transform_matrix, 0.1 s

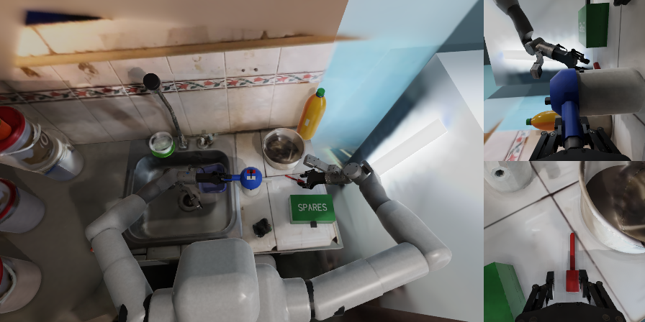R 440 -323 209, 28 58 -76, 90 -44 0, 33. L 445 -8 280, -9 -100 0, 0 0 -100, 24. Camera 42 -45 1238, 45 -2 -89, -8 -100 -2
right matrix: 0.338 0.897 0.284 0.440 0.681 -0.441 0.584 -0.323 0.649 -0.004 -0.760 0.209; gripper: 0.033
left matrix: -0.996 -0.005 -0.092 0.445 0.092 0.000 -0.996 -0.008 0.005 -1.000 0.001 0.280; gripper: 0.024

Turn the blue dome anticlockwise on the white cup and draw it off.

right matrix: 0.150 0.979 0.142 0.441 0.700 -0.206 0.683 -0.230 0.698 -0.003 -0.716 0.254; gripper: 0.034
left matrix: -0.996 -0.005 -0.090 0.445 0.090 0.000 -0.996 -0.008 0.005 -1.000 0.001 0.280; gripper: 0.000
